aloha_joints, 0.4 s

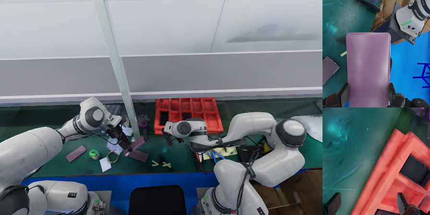R joints -67 75 90 -154 -110 107 -23, 416 -164 124, 43 6 -90, 81 43 41, 89. L joints -5 -26 -18 -152 -48 106 68, 245 112 277, -38 -52 -77, -79 -25 56, 64. Camera -126 -64 1104, 62 -1 -78, -3 -100 -1
[-0.085, -0.456, -0.315, -2.658, -0.840, 1.851, 1.184, 0.72, -1.167, 1.301, 1.565, -2.685, -1.918, 1.872, -0.409, 1.00]

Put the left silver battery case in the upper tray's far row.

[-0.008, -0.020, 0.087, -2.599, -0.950, 1.311, 1.894, 0.28, -1.030, 1.376, 1.697, -2.768, -1.896, 1.730, 0.479, 1.00]
